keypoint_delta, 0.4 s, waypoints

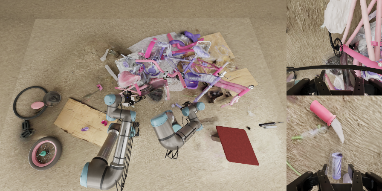R 482 1182 172, -16 98 13, -62 0 -79, 54. L -71 950 220, 50 83 23, -22 -14 97, 61. Camera 1248, 2 97 25, 100 -2 0

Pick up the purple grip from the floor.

R500500500503500503497500496 L444517449497519474496497463
